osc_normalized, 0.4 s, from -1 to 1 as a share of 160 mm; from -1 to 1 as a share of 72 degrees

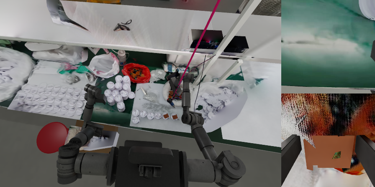R 625 -236 29, 2 0 -100, -93 -36 -2, 49. L 451 408 95, 0 -2 -100, -1 -100 2, 80. Camera 38 39 1289, 40 2 -92, 6 -100 1

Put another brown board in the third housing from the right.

[0.001, -0.007, -0.002, -0.001, 0.007, -0.001, 0.18, 0.000, 0.000, 0.000, 0.000, 0.000, 0.000, -1.00]
